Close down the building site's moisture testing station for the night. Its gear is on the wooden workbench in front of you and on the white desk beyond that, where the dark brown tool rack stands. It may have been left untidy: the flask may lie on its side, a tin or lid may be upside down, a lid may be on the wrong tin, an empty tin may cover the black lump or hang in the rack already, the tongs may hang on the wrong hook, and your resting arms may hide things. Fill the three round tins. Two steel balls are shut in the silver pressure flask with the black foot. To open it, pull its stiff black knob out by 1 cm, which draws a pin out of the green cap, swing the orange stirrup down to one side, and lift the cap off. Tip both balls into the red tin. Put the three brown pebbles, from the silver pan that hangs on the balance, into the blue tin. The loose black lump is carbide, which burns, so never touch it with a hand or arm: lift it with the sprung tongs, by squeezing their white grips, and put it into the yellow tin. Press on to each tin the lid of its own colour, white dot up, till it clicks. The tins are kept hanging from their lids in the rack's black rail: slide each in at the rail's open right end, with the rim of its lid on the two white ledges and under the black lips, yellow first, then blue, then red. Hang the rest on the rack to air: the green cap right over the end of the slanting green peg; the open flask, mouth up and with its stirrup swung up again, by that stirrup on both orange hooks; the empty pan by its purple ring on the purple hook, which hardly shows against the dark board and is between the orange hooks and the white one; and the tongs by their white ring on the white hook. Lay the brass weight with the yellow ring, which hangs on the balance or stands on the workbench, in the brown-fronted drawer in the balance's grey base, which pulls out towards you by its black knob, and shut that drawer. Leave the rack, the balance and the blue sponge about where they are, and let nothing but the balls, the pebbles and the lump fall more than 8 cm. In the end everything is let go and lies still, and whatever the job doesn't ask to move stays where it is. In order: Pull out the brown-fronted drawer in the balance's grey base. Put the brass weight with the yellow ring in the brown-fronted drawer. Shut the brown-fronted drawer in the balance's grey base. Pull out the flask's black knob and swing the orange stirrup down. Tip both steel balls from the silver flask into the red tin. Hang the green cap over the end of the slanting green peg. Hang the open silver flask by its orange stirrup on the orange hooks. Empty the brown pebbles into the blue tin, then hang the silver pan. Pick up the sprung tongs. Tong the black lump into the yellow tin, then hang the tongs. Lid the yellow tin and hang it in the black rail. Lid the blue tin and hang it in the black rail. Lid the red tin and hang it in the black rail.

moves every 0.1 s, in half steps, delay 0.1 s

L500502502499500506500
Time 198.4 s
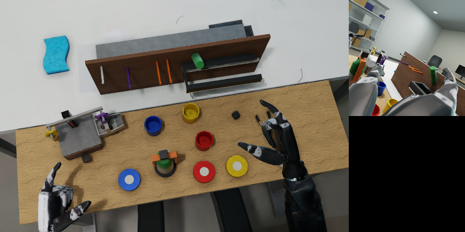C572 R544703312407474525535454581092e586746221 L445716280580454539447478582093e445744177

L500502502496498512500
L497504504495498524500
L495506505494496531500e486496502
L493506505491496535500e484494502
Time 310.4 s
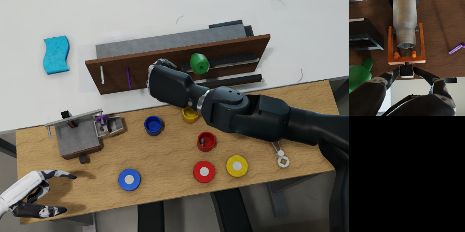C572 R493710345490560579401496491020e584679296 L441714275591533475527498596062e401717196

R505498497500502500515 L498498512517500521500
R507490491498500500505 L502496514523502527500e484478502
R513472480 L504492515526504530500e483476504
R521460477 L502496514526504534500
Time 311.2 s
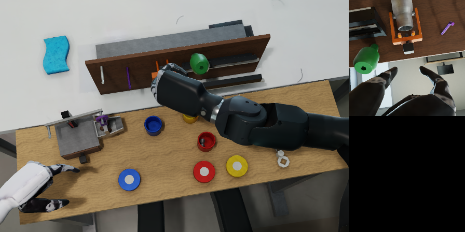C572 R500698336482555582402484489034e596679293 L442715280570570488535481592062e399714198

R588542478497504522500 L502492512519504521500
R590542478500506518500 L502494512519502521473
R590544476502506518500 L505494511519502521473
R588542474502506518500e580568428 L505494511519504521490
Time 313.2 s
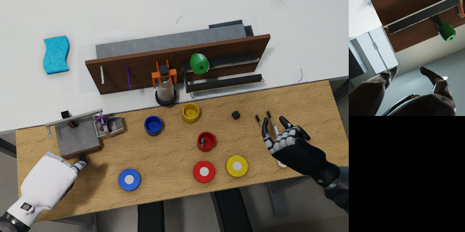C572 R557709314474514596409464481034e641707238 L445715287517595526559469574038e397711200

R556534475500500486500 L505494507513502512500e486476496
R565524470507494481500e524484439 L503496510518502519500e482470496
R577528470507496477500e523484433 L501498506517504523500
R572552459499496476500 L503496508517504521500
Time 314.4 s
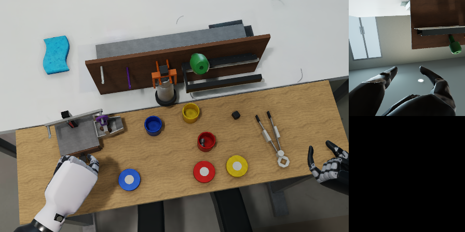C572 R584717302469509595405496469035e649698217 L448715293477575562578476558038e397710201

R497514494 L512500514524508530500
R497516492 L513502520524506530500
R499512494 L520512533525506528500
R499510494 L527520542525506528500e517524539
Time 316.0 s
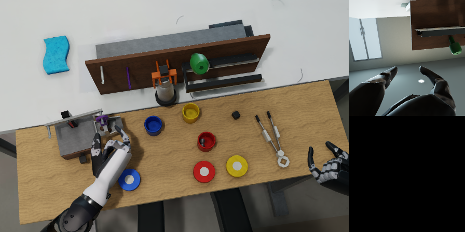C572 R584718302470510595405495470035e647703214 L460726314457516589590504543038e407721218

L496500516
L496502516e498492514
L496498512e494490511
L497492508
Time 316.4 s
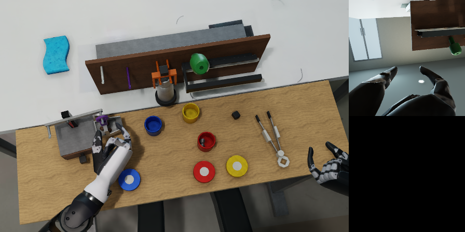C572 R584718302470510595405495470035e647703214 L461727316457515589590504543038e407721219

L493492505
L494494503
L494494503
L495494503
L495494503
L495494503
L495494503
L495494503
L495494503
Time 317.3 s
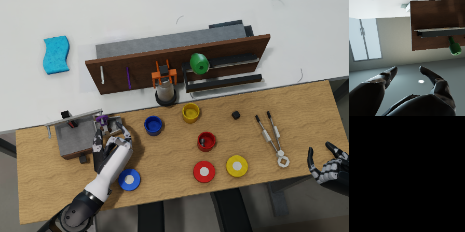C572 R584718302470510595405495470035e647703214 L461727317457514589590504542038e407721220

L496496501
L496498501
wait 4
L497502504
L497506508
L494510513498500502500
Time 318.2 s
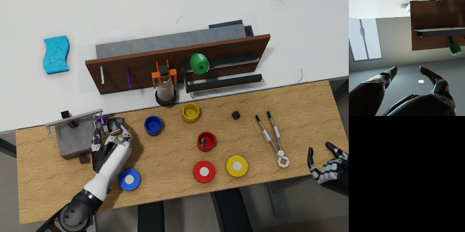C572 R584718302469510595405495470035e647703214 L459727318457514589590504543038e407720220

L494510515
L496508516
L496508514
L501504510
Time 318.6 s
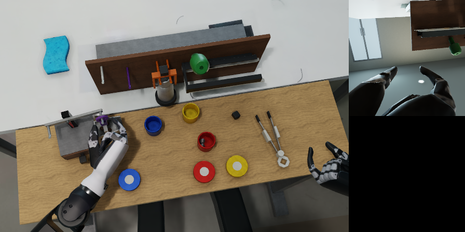C572 R584718302469510595405495470035e647703214 L457729321456514589590505544038e407720222

L499504510
L500506512
L501506510e498492512
L501502504498502498463e497492510
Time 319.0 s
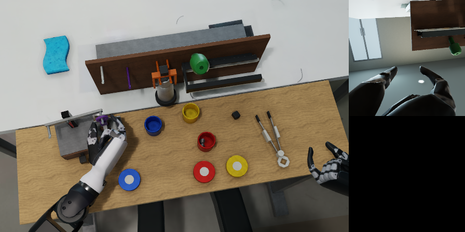C572 R584718302469510595405495470035e647703214 L457730323457514589590505543038e407720223

L504500501498502500463
L500500500500500502490
L502500500500500500489
L502500500500500500489
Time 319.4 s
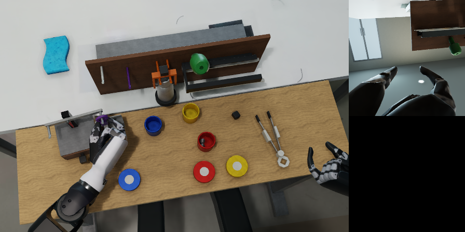C572 R584718302469510595405495470035e647703214 L457730323457514589590504543015e407719224

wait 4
L502498498
L502496498
L503492494502500500490
L505488491
L510484483
L511480477502500502490
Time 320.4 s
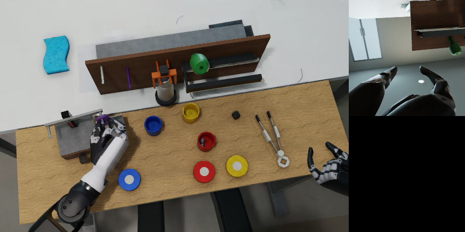C572 R584718302469510595405495470035e647703214 L458728322457514589590504543015e407719224

L519472478501498504490
L528468484499496506490
L540474491499498506490
L542484500499498504490e509492540
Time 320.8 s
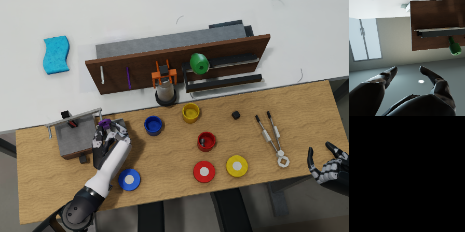C572 R584718302469510595405495470035e647703214 L461724318453512587588509546015e407718225

L536490501499498504490e509488542
L530492502499500506490
L526492502
L522498501500500502490
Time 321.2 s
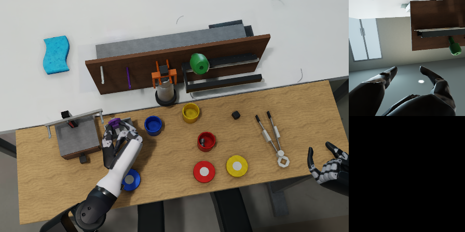C572 R584718302469510595405495470035e647703214 L466723319451511586587512548015e408717230

L520504499498498502490e502486529
L518504498498498502490e502480533
L520496501
L512494502
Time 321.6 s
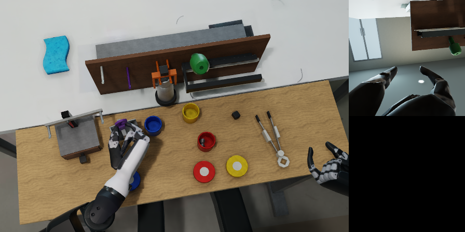C572 R584718302469510595405495470035e647703214 L469724319449512585586515549015e410716235

L506496501
L504500499
hold
Le499494506
L508500501500500502490
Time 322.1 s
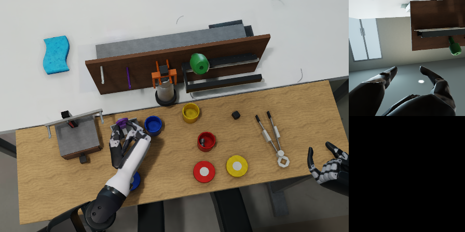C572 R584718302469510595405495470035e647703214 L470724319449512585586515549015e410716236

L512498504499500506490
L521500509499500510490
L535500511496502512490
L541500514496504514490e520472561
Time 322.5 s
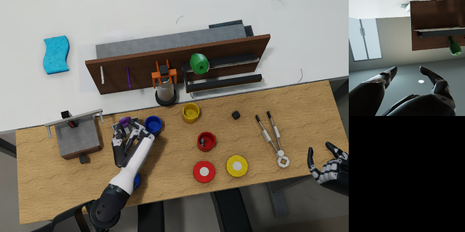C572 R584718302469510595405495470035e647703214 L472725320448510585584520550015e411715240

L540498516496504514490e519462567
L536492517495504520490
L532490514495502524490
L529490512493502525490e525446570
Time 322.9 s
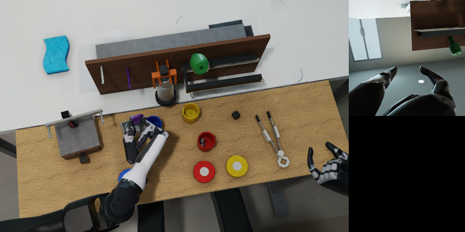C572 R584718302469510595405495470035e647703214 L478726322448508585582533547015e415709250

L527492510490502527490e527416584
L527488512492504529490
L527490512494506529490
L525492509492504527490
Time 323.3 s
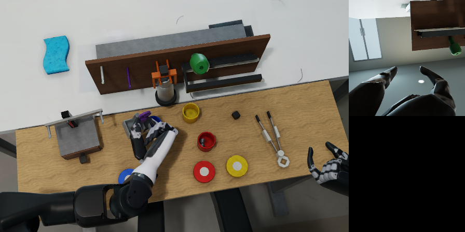C572 R584718302469510595405495470035e647703214 L482726323446505584574550545015e421697263

L523494509490504527490e548420561
L525494511492504527490
L523496509492504527490
L523498509493504525490
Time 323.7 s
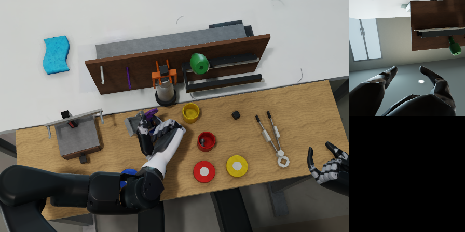C572 R584718302469510595405495470035e647703214 L485726325446501584564565540015e429684274

L521500509493504525490
L519500509491502525490e560440534
L519500507491502523490e562440531
L519500507493502523490
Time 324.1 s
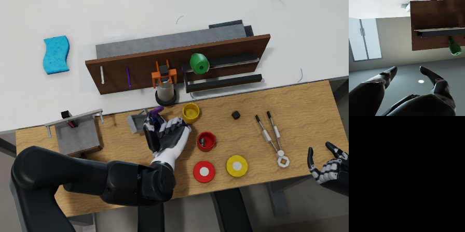C572 R584718302469510595405495470035e647703214 L488726326446498584551579534015e441673281

L519502507493502523490
L519504507491502523490e568450519
L519504507491502525490e573446516
L520504505491504525490
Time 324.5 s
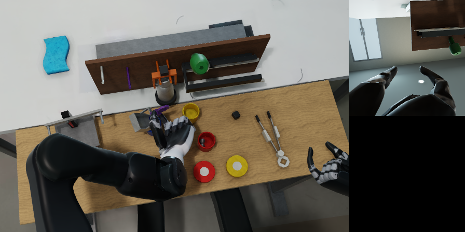C572 R584718302469510595405495470035e647703214 L491727327446495584539587530015e451665284

L520504505491504523490
L518504504491502521490
L518506504491502521490
L516504504494502517490e569464499
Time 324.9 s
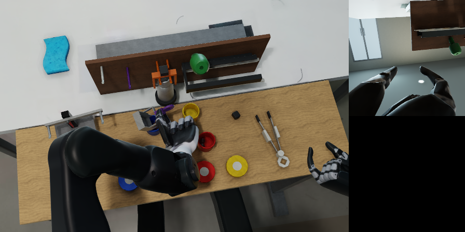C572 R584718302469510595405495470035e647703214 L493729328447493585526594524015e463658285

L512502502496502512490e557468496
L508500501499502506490
L504500501
hold
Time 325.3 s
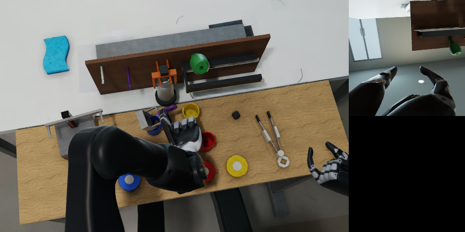C572 R584718302469510595405495470035e647703214 L495729328449491586520596521015e472653285

hold
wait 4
L496496499503500494490
L492492497506500487490
L483488492509500475490e466482497
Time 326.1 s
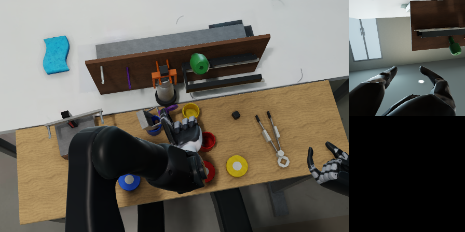C572 R584718302469510595405495470035e647703214 L495729329449492586522595522015e471653285

L473484490515500464490e450482495
L465480489517500462490
L459478488516498460490
L458488484514496457490
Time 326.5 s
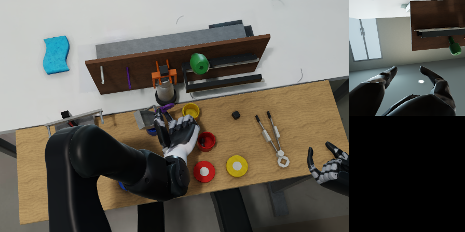C572 R584718302469510595405495470035e647703214 L493724328449495586546583532015e461652284

L456494482514496455490
L456500482514496455490
L454504482512494457490
L455500490512496459490e384576460
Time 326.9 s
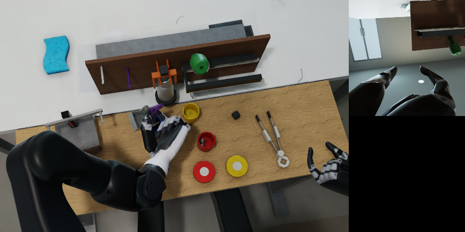C572 R584718302469510595405495470035e647703214 L487720326449500586569559541015e444658281

L458496496512498459490e382580448
L451494520507500461490
L454492540505506466490
L459492551510510471490e425542445
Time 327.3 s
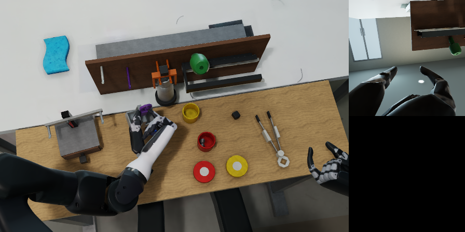C572 R584718302469510595405495470035e647703214 L481718328455509589586533540015e424670272

L466500546512514471490e433562444
L463524533506512471490
L466534530504512472490
L475526521503508478490e466602439
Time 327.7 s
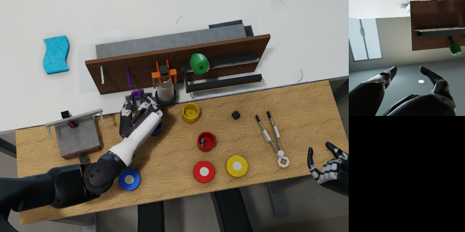C572 R584718302469510595405495470035e647703214 L479717336469509595594515530015e414679265

L474524513502502482490e480584451
L481520504499498490490
L488514500
hold
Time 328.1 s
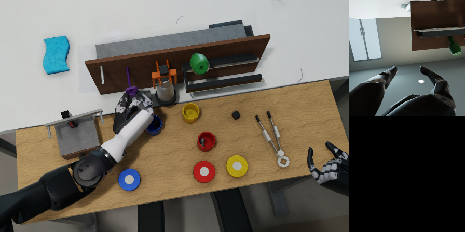C572 R584718302469510595405495470035e647703214 L475721338472511595596506527015e411692257

hold
hold
hold
hold
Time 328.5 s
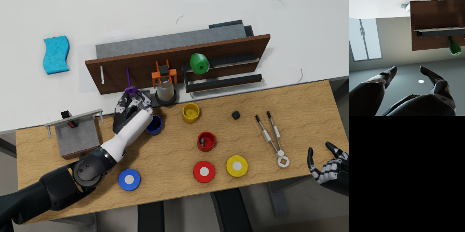C572 R584718302469510595405495470035e647703214 L475721338472511595596505528015e411692257

hold
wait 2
L498502502501502504490
L495502503503502506490
L493504505503502506490e496520485
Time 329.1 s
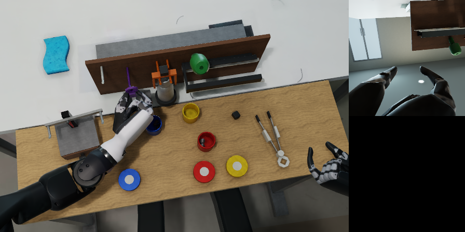C572 R584718302469510595405495470035e647703214 L475721338473509596596506527015e410693256

L491506505503502506490e494528481
L490508503
L492508501
L498504502
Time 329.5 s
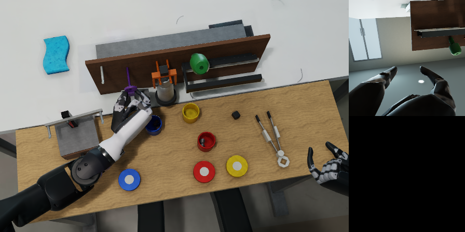C572 R584718302469510595405495470035e647703214 L475721339474507596596508526015e410695255

L499502504
L499506510
L496508514e506536487
L498510516e508544483
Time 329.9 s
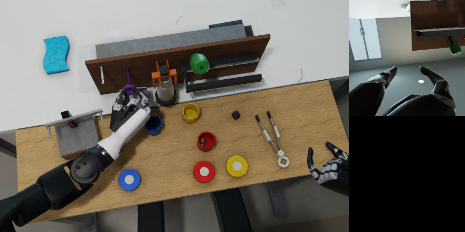C572 R584718302469510595405495470035e647703214 L474721341474506596596510525015e411697254

L496512516
L498512516
L498508516
L500504514e511532491
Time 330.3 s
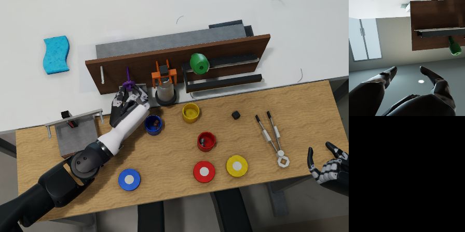C572 R584718302469510595405495470035e647703214 L473724343473507596596509526015e412702253

L500502514e514538488
L496508514
L497514508
L501508504
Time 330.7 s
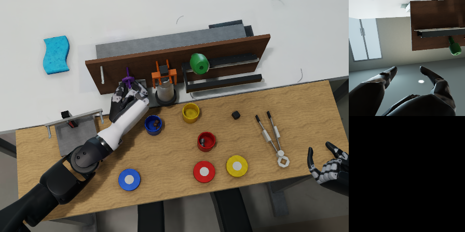C572 R584718302469510595405495470035e647703214 L473724346473507596596509526015e414706252

L502506502e510526489
L500506500e508524489
L500508498
L500506498
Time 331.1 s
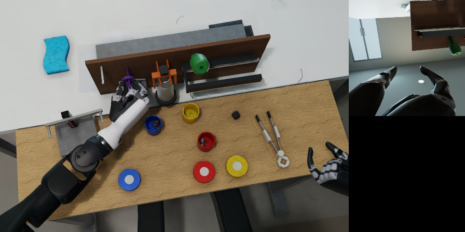C572 R584718302469510595405495470035e647703214 L473724347473506596596508526015e415709251

hold
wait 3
R496508501494500499500 L500502500498500500525
R492516503490500501500 L502502500498500500525
R483534506478500499500 L500502500500500500514
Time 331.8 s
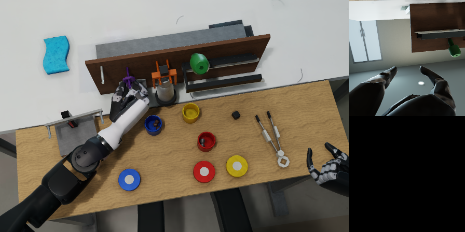C572 R584721301469514594405495469036e647704215 L473724347473507596596509526028e415709251

R476542511470500500500 L500500500500500500505e507518491
R472546514468500500500 L503498490e504520486
R471542518468500500500 L507496481
R467542520467500502500 L513490461
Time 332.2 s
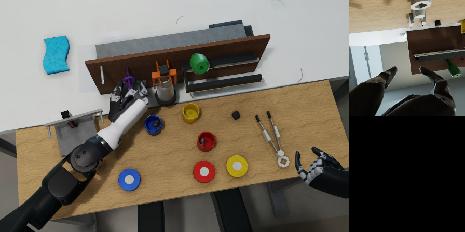C572 R579731302470535589405488472036e646704219 L473724346473507596596509526030e415711249

R469544522467500502500 L511480451
R471540522474500500500e496490560 L500468441498502500500
R475532523482500502500e498484558 L490460440494504499500
R490508529 L486464456
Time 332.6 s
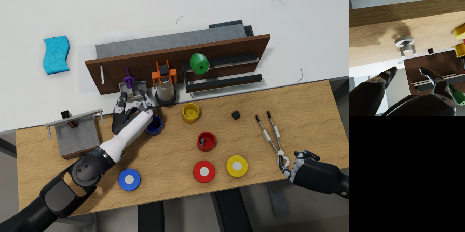C572 R573743302468556576405480475036e645706227 L475720336475509596597509525030e411710245

R500494530502502498500 L477460461496502499500
R496502516e503484525 L474456456490504499500
R495510507e503482525 L468444451492504501500
R502496514 L476460470e469470474
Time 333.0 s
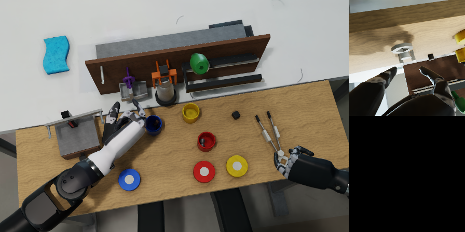C572 R571746304468558575405480476036e644704232 L471713327478516596597508521030e403703239

R506488517 L474464466496504499500e470468470
R503494508 L472466452490506497500
R503496506e507484511 L465464445492506501500
R501496504e506480513 L461480444490506501500
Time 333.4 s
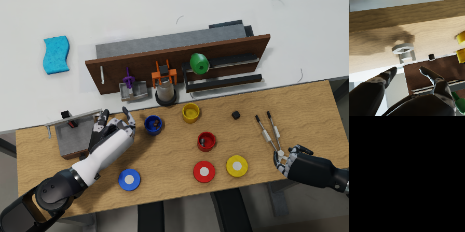C572 R571746305468558575405480476036e645703234 L466705320481520596598508518030e396695233

R505492509 L460500438488506500500
R507488511 L456510436488506500500
R503492506 L459514434486506498500
R503494505 L456520436486504498500
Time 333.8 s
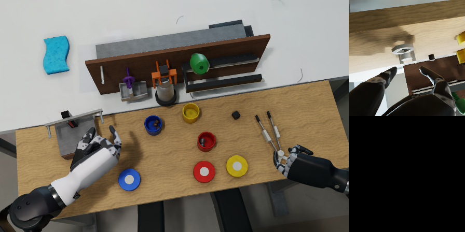C572 R571746305469558575405480476036e645701235 L460704308486528595599508512030e390686221

R503496505 L457522434486504500500
R501496504 L470518456490502501500
R501496504e503488510 L470516456490504499500
R501496504e505486511 L469516445488506496500
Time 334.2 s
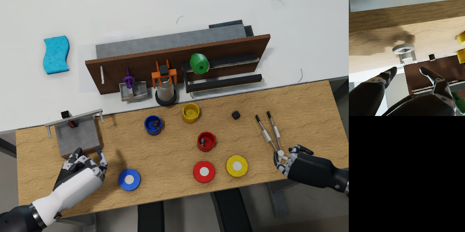C572 R571746305468558575405480476036e645701235 L454707296492536593600507506030e386677209

R505492509 L456522438486504500500
R505490511 L469520458490502501500
R503494506 L471520462490500501500
R503496505 L475518458488502498500
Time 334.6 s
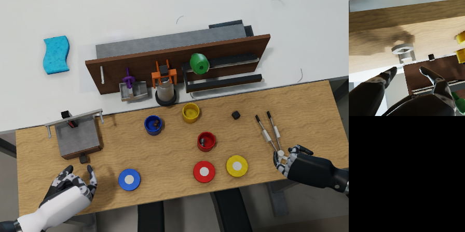C572 R571746305468558575405480475036e646699236 L448710287496541591600506502030e385670201

R503496505 L471518458488502498500e501476464
R501496504 L474514466492502499500e502484470
R501496504 L479514473492500499500
R503496505 L485512480494500499500
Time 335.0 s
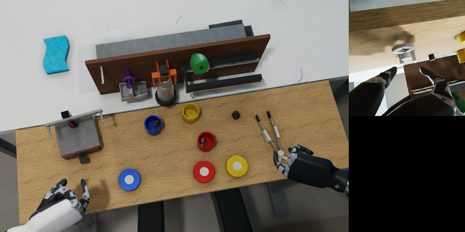C572 R571746305469558575405480476036e646699236 L445712281498546589600505499030e385667197

R503496505 L488506484
R501496504 L490506486496500499500
R501496504 L490506485
R501496504 L490506486496502499500
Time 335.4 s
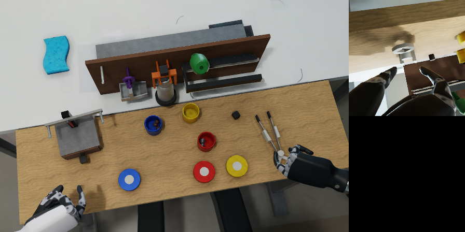C572 R571746305469558575405480476036e646699236 L443713278499548588600505499030e386665195

R501496504 L490506485e502500484
R501496504 L489506488e502504484
R501496504 L495508491
R502498502 L497508495
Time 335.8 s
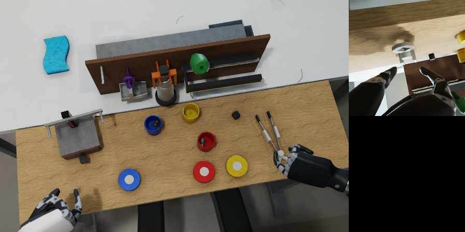C572 R571745305469558576405480476036e646699236 L441713276500549587600505498030e386664193

hold
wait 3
R497512504
R493522507
R489524509
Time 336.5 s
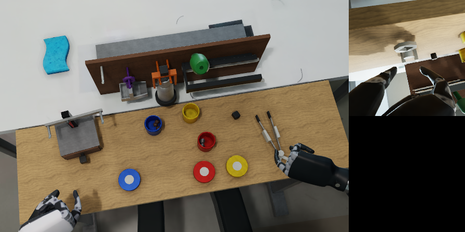C572 R572746307470557576405481477036e645700237 L441714276500549587600505498030e386664192

R488516502
R488510502
R490514503
R490516503
